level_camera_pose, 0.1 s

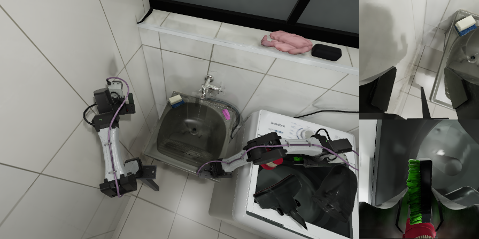R 666 819 219, 52 85 -4, -11 2 -99, 36. L -285 667 471, 2 53 85, 100 -1 -1, 87. Camera 985, 0 87 50, 100 0 0
R667705305552585496489502401036 L429667368502553585600499499087

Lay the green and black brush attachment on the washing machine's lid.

R670711306554584498490504401000
